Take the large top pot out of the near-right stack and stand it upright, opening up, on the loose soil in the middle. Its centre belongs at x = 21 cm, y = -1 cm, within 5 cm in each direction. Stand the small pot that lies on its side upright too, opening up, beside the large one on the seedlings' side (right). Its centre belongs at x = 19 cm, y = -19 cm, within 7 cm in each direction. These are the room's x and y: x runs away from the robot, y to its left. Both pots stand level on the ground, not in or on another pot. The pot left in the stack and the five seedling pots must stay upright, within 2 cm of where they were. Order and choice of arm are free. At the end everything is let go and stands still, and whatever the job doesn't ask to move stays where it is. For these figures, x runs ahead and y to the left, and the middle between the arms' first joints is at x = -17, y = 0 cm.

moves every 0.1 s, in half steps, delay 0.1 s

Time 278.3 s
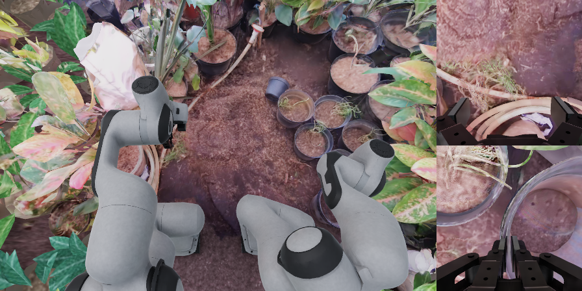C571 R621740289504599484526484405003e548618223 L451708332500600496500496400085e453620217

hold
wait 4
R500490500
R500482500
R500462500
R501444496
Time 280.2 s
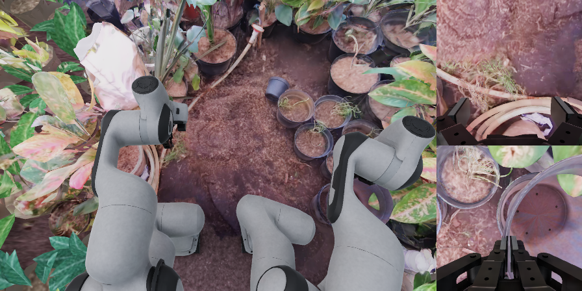C571 R618699291508599485524484404003e539626208 L451708332500600496500496400085e453620217

R485480505498496510497
R487494503498496510497
R489494504498496510497
R489494504498496510497
R493494505498498508497
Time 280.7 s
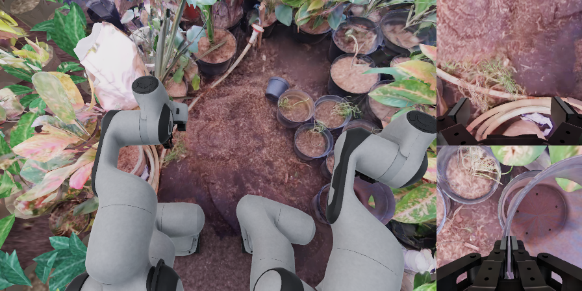C571 R617697291506599485525484404003e538626208 L451708332500600496500496400085e453620217

R499494504
R501496504
hold
hold
hold
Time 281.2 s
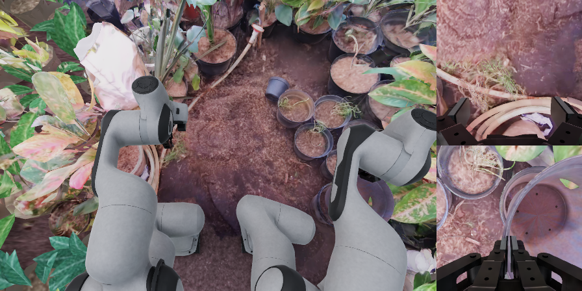C571 R616696292504599484526484405003e539625209 L451708332500600496500496400085e453620217

hold
hold
hold
R473500513
R446502525500504498497
R446502525
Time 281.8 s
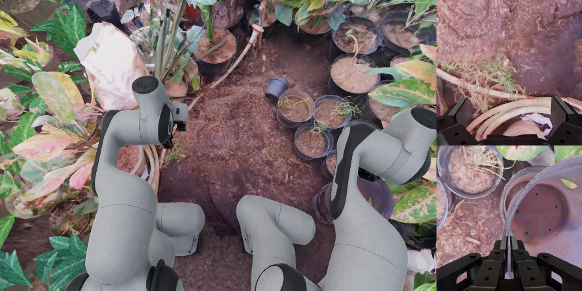C571 R615696293503599484526484405003e539625209 L451708332500600496500496400085e453620217

R432506531500506498497
R422508533502508498497
R411510536502508498497
R429510526503508496497
R427510526503508496497
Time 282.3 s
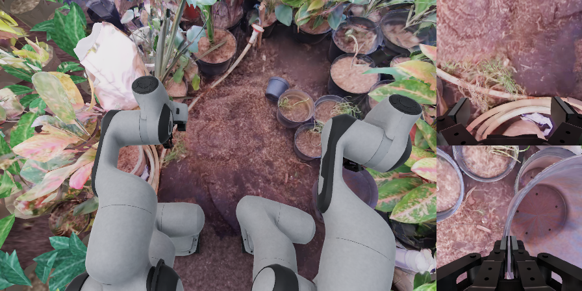C571 R602695301503598483524483405003e538625210 L451708332500600496500496400085e453620217

R425512525503510496497
R414512531503510496497
R432512522503508496497
R430514524503508496497
R427514528502510498497
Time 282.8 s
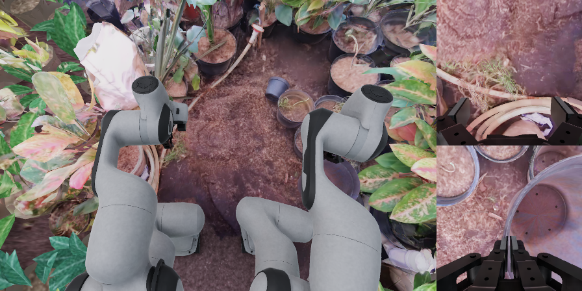C571 R589696307503598483521482404003e538625210 L451708332500600496500496400085e453620217

R417516534504510499497
R435514525503508496497
R437518530503508496497
R435522535503510496497
R427526544502510498497
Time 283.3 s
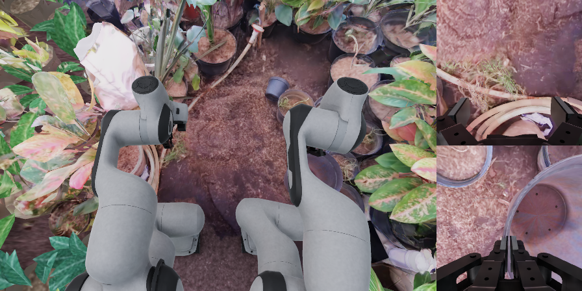C571 R576696313502598483519483403003e539624211 L451708332500600496500496400085e453620217

R445524538503510496497
R444528543503510496497
R443530549505510497497
R433532557505510497497
R449526549505508497497
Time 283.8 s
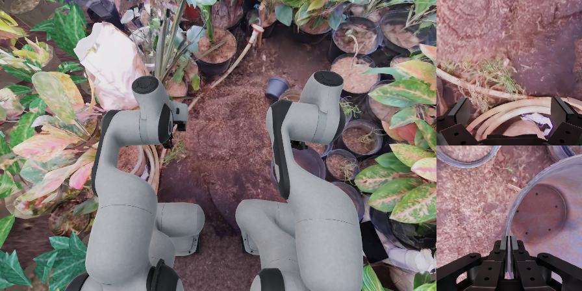C571 R563699320501598482516482403003e540622215 L451708332500600496500496400085e453620217

R447528550505508497497
R445528556504510499497
R435528564504510499497
R450524553502510498497
R449526557503510496497
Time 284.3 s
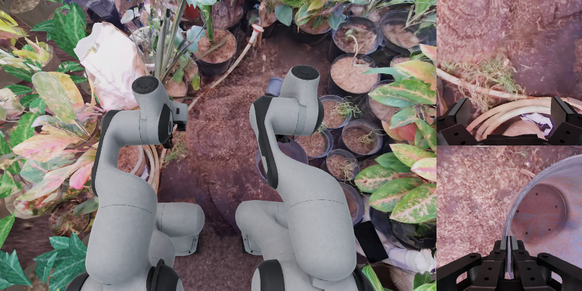C571 R551703328501598482513482402003e541619221 L451708332500600496500496400085e453620217

R446530560503510496497
R439532569504510499497
R451528557504508499497
R451530559502508498497
R448532563502510498497
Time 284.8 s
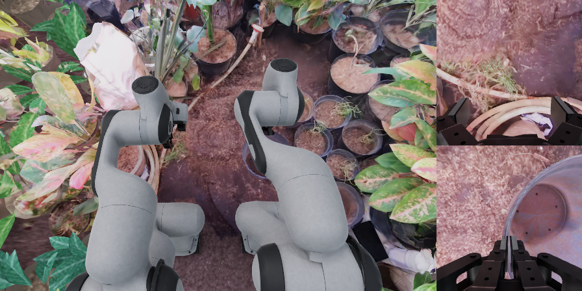C571 R540707336501598482511482402003e541615231 L451708332500600496500496400085e453620217

R440536569504510499497
R453530560504510499497
R450534561504510499497
R448534563504510499497
R440538569504510499497
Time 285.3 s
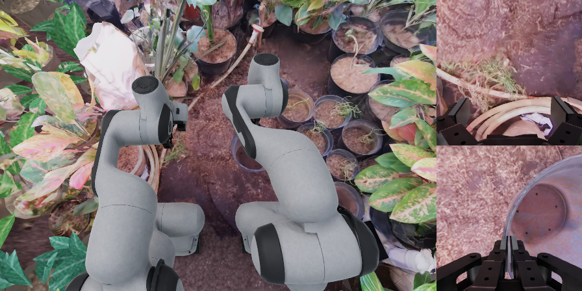C571 R530712345501598482508482402003e540613242 L451708332500600496500496400085e453620217

R453532558502508498497
R448534561502508498497
R445534566504510501497
R438536573504510501497
R453532560504510501497
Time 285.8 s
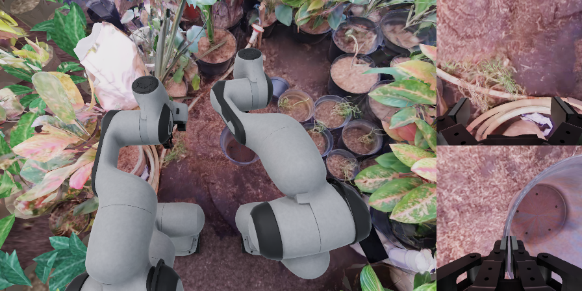C571 R519716353501598482506482402003e539612254 L451708332500600496500496400085e453620217

R450536561504510501497
R448540565504510501497
R440544571504510501497
R453536560504508499497
R458552555504508499497
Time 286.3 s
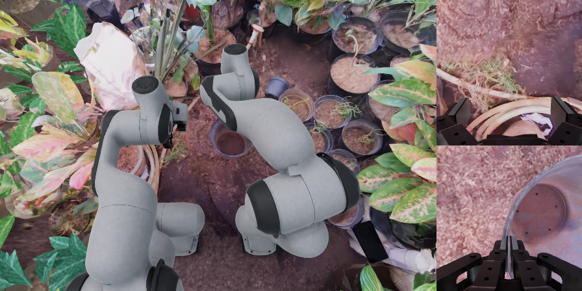C571 R508722362500598482504482402003e538613266 L451708332500600496500496400085e453620217

R465560550504508499497
R472564547505508497497
R476562544505506497497
R486546538505506497497
R495540532505504495497
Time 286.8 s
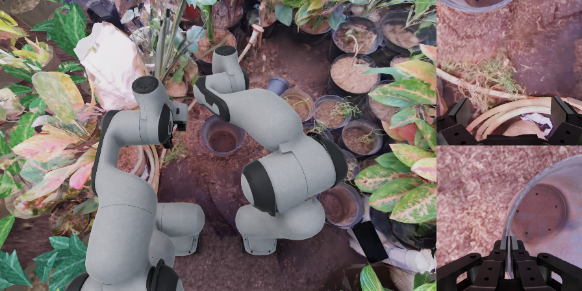C571 R501731367498598481502481402003e536616276 L451708332500600496500496400085e453620217

R502536527507504495497
R505534526507504495497
R506532522507504495497
R506530520507502495497
R506528520508502493497
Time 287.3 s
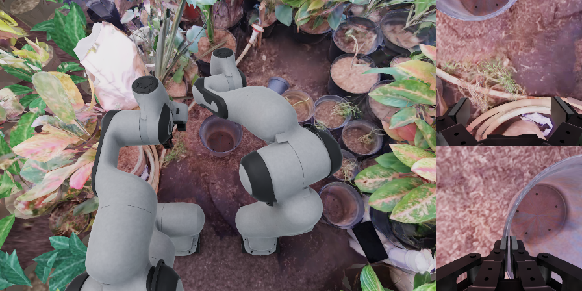C571 R500736368498598480502480402003e536617281 L451708332500600496500496400085e453620217

R506526520508502493497
R506526520507504495497
R506520520507504495497
R508516518509504496497
R510512519509502496497
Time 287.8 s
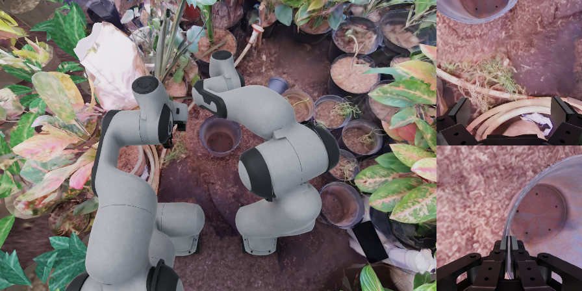C571 R499739369498598480502480402003e535618283 L451708332500600496500496400085e453620217

R511508517509502496497
R511508515507502495497
R511508515507502495497
R510508510505502495497
R509506506
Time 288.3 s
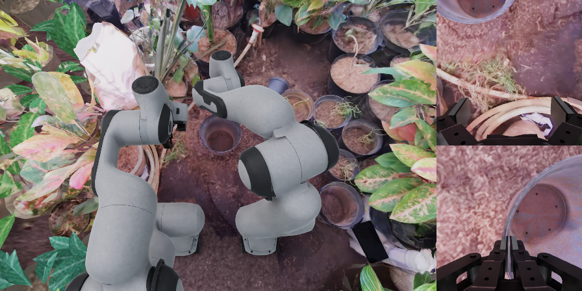C571 R499739371500598483501483402003e535618284 L451708332500600496500496400085e453620217

R506504501
R504502499
hold
hold
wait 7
R500498498502500500532
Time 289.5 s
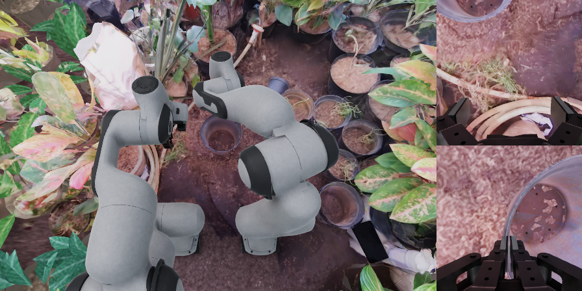C571 R500740371500599483500483401003e535619284 L451708332500600496500496400085e453620217

R500496498502500500532
R500496498500500500530
R500496498500500500521
R502468502500500500512
R503438507
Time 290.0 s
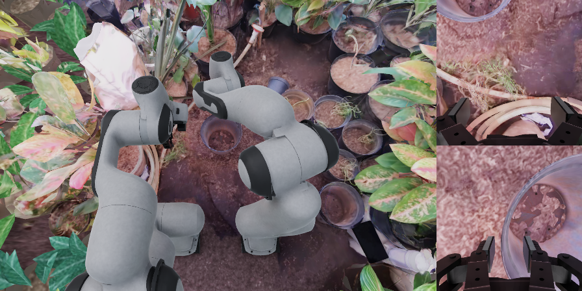C571 R500740371500599484500484401035e536618283 L451708332500600496500496400085e453620217

R523430525503490505500
R543430540502480509500
R552446544502476511500
R561472550501472513500
R562494554501468515500
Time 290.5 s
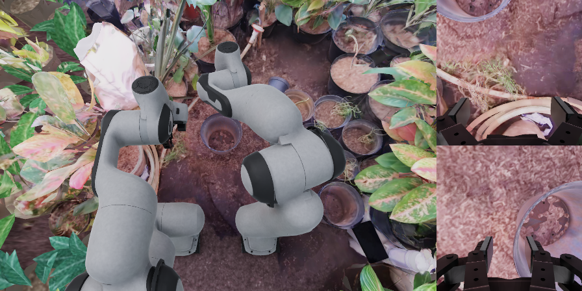C571 R508729378499600490510490401035e537617280 L451708332500600496500496400085e453620217

R554506552501468515500
R553512560503466517500
R551518570505464517500
R547520569505468517500
R550522574506468520500
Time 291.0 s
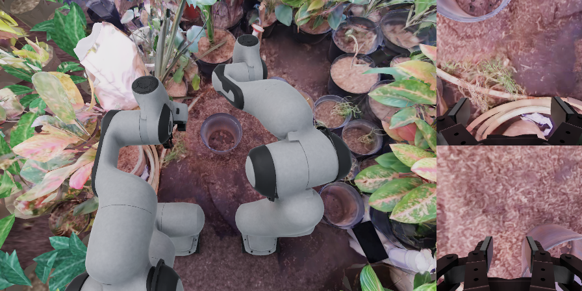C571 R522729386496600494531495405035e540618282 L451708332500600496500496400085e453620217

R551522578506466520500
R549522576506466520500
R551522578506466520500
R553522581508466520500
R549522578508468520500
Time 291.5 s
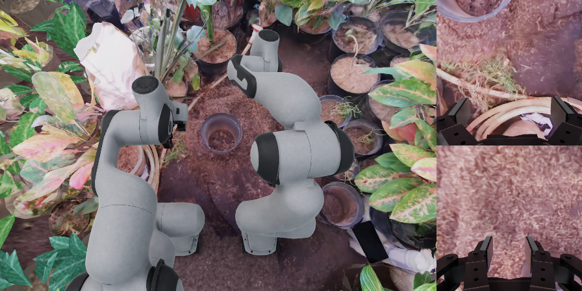C571 R534731396489599497549503413035e544620289 L451708332500600496500496400085e453620217

R553522581508466520500
R556524583508464520500
R551522578508466518500
R553524581506466520500
R553524579506466520500
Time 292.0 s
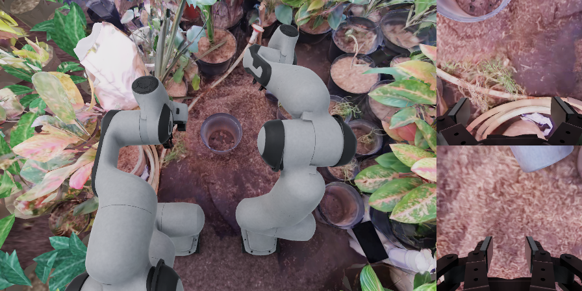C571 R547733407483599501565512425035e550625297 L451708332500600496500496400085e453620217

R548522573506466522500
R552520574506466522500
R553520577505464524500
R548518573503466523500
R549520578505464524500
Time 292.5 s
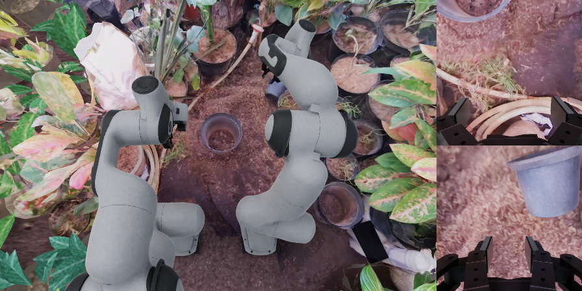C571 R560735417477597502578520440035e556633305 L451708332500600496500496400085e453620217

R551520580505462524500
R547520577505464524500
R547520577507466524500
R544520573507468524500
R537520565505472524500
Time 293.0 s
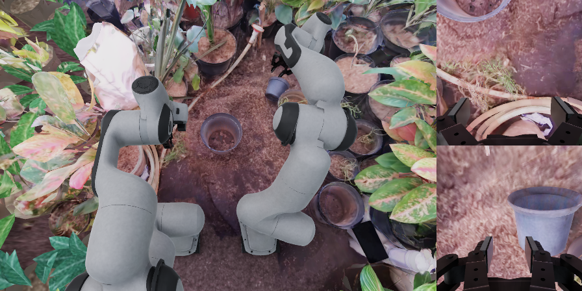C571 R571737428470596501587527458035e564644314 L451708332500600496500496400085e453620217

R531518558506476522500
R519514547504482519500
R514512540503484517500
R511510535503486517500
R512510531503486515500
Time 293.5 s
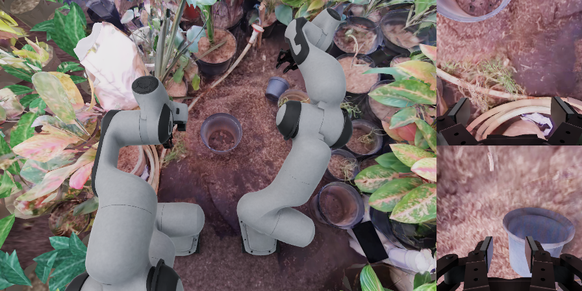C571 R577739434466594500589532468035e568655320 L451708332500600496500496400085e453620217

R513510527503488515500
R514512523501488515500
R512512519501488515500
R514512519501488513500
R511512517501490513500
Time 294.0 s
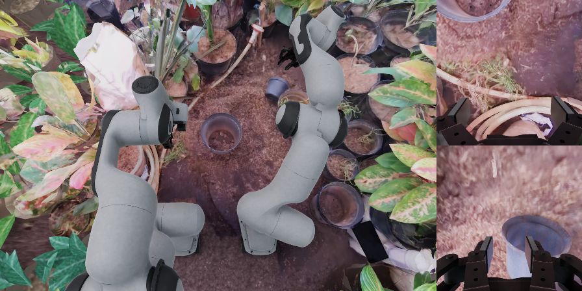C571 R579739438463593499590535473035e570663324 L451708332500600496500496400085e453620217

R508512512500492510500
R505512507500494510500
R502510502500496508500
R500510500500496508500
R498508498498496508500
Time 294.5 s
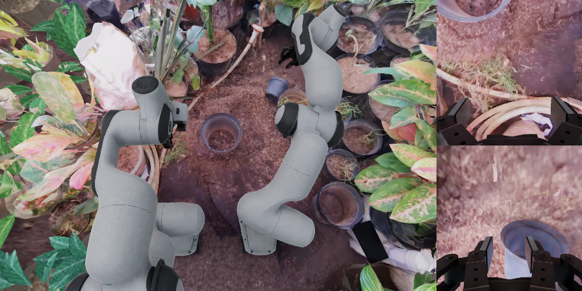C571 R580740439462592499590537475035e571668326 L451708332500600496500496400085e453620217

R502506500498496508500
R505500503
R507496508e506512501
R503494507
R499494504e500492498
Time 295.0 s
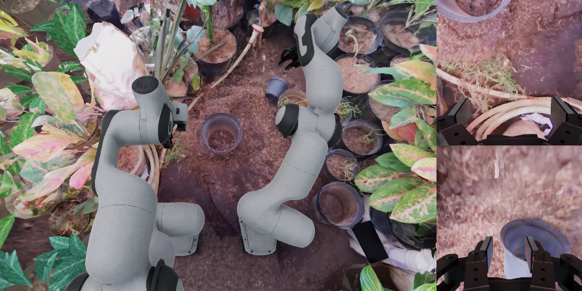C571 R581741439458591498588540476035e572672326 L451708332500600496500496400085e453620217

R498496500e499486496
R496498497e499484496
R496500497
R497500495
R499500496e499484496
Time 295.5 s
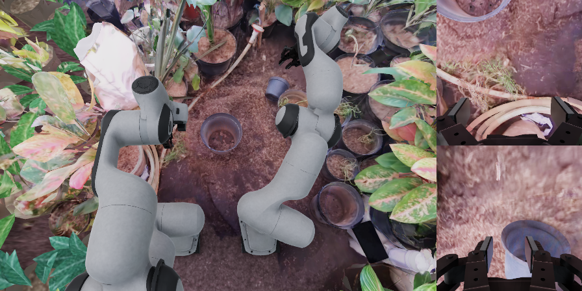C571 R580740440458591498589540477035e572673327 L451708332500600496500496400085e453620217

R499500496
R499500496
R499500496
R499500496
hold
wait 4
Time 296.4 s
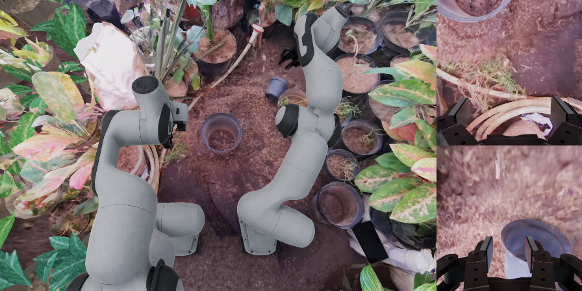C571 R580741439458591497589540477035e572673327 L451708332500600496500496400085e453620217

hold
hold
hold
R499502504
R499502504
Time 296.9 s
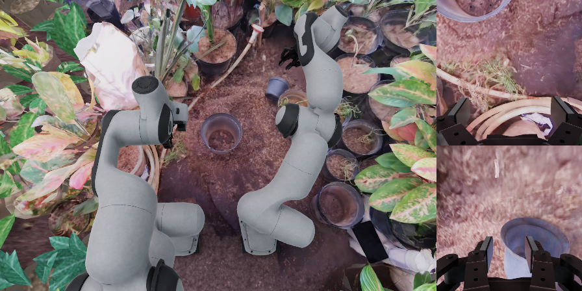C571 R580740439459591497589539476035e572672326 L451708332500600496500496400085e453620217

R499502504e500494498
R499502504
R484526501500500502500
R468550495495500503500
R457572491493500503500
R455576491493500503500
R461570492493500503500
R471558494
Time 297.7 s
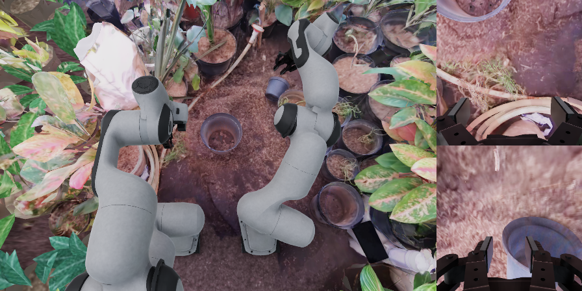C571 R574751436458590493588539475035e570672327 L451708332500600496500496400085e453620217

R482542500
R487534503500500502500
R489530506
R488528508500500502500
R488528508
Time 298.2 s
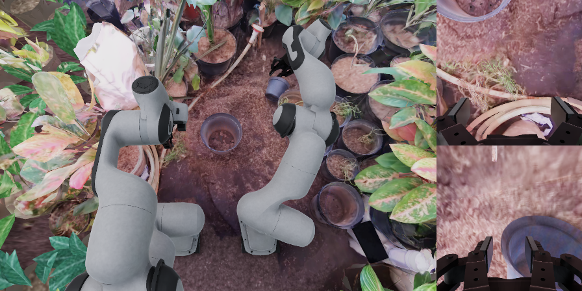C571 R571756435457590490588539474035e570672327 L451708332500600496500496400085e453620217

R488528510
R488528510500500502500
R490528510
R492524511
R496518511
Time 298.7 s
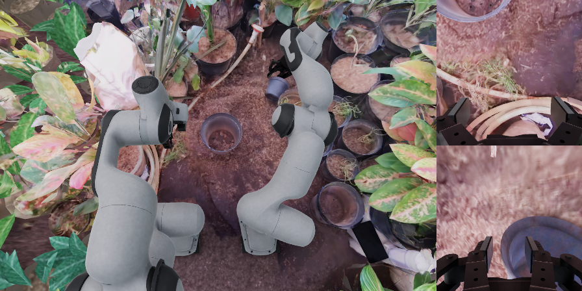C571 R569760434457589489588539474035e569674328 L451708332500600496500496400085e453620217

R497512514
R499510514
R499508514
R499508514
R499508514
R498506512
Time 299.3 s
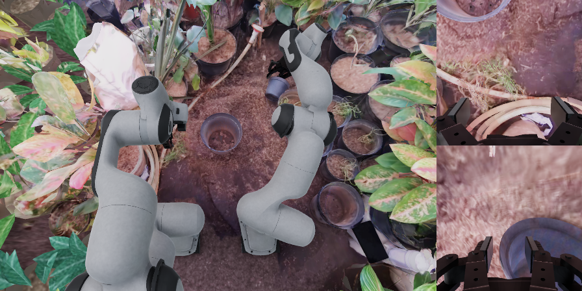C571 R569761434457589489588540474035e569675328 L451708332500600496500496400085e453620217

R498504510
R499500506
R501498504
hold
hold
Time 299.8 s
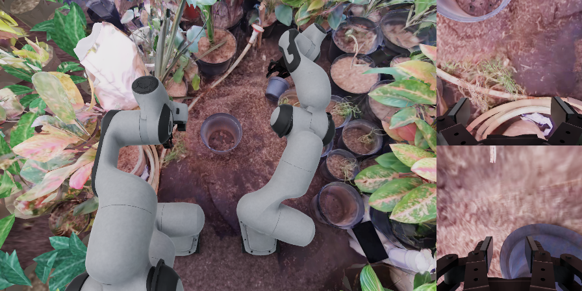C571 R569762436457590490588540474035e569677329 L451708332500600496500496400085e453620217

R499498496
R497498495
R497498495
R497500495
R497500495
R497498495
R497498495
R499498496
R499498496
R501498496
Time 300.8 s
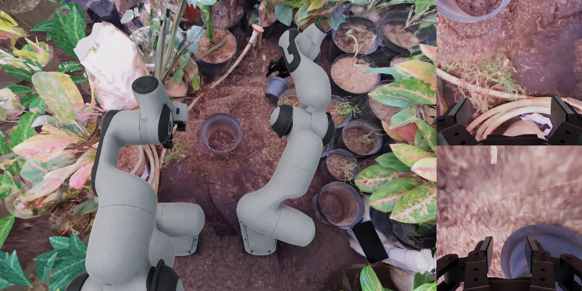C571 R568762436456589490588540474035e569677329 L451708332500600496500496400085e453620217

hold
hold
R500498498500500500465
R500498498500500500465
R500498498500500500469
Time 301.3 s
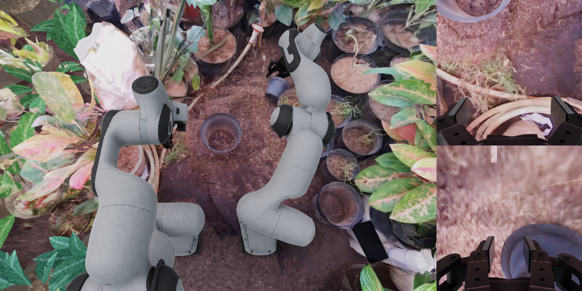C571 R568762436456589490588540474023e569677329 L451708332500600496500496400085e453620217

R502498498500500500478
R502498498500500500487
R500500498500500500494
R498504498500500500495
R498506498500500500495
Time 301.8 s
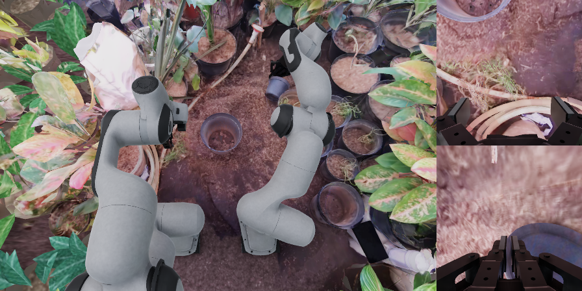C571 R569761436456589490588540474005e569676329 L451708332500600496500496400085e453620217

R498506498
R498506498
R498506498
R498506498
R477484495
R455462491
R432428484499504496495
R419396479500510490495
R416370472499514484495
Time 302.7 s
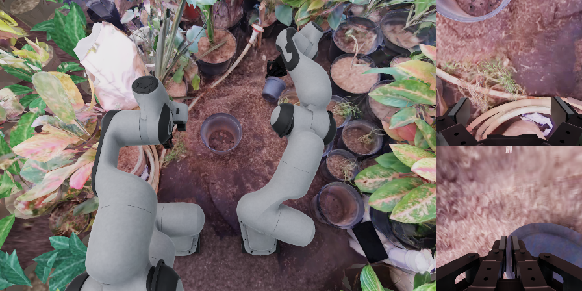C571 R560757434456589489587540473005e566668326 L451708332500600496500496400085e453620217

R418356462500518480495
R433370459500518480495
R447388460502518482495
R476430470501512486495
R498462481502508490495
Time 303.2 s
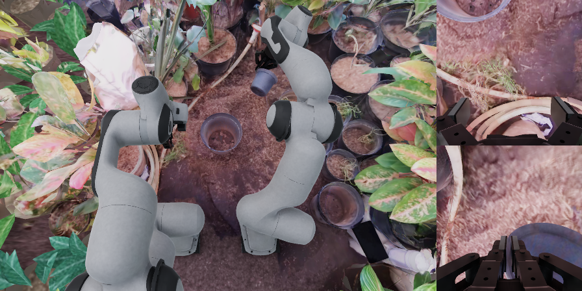C571 R545735429463592490588532465005e560649320 L451708332500600496500496400085e453620217

R511486494504506493495
R518496504505506495495
R516496510505504495495
R514490511505504495495
R508484510505502497495
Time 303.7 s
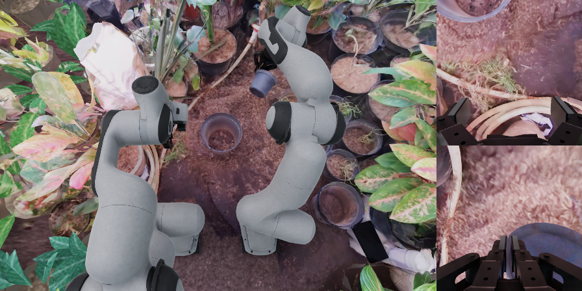C571 R546735427464593491588531464005e558645317 L451708332500600496500496400085e453620217

R502486509
R499490506
R495498503
R496504501
R498506502
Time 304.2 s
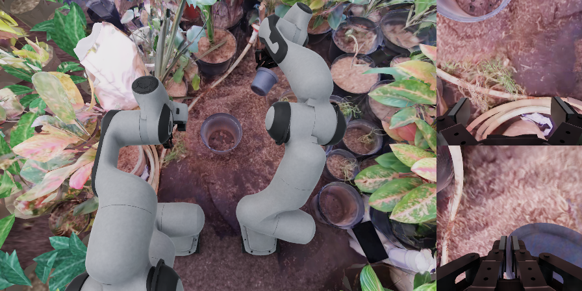C571 R546732428466594493588530464005e558644316 L451708332500600496500496400085e453620217

R500504500
hold
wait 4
R502484490499508494495
R505468477497516485495
R509444457497526475495
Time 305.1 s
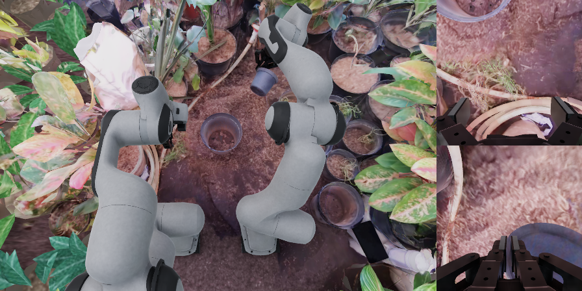C571 R546732428466594494587529461005e557642314 L451708332500600496500496400085e453620217

R511424439495532466495
R514418425494536460495
R517418418493538456495
R520430416493538456495
R522442417495538456495
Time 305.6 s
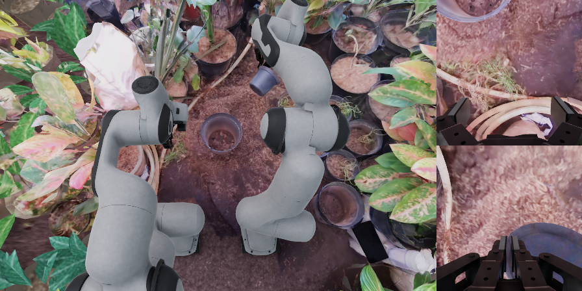C571 R547719419484599496580511441005e551632305 L451708332500600496500496400085e453620217

R521454419495538456495
R523462421495538456495
R520470424495538456495
R520476426495538458495
R521482427493538458495
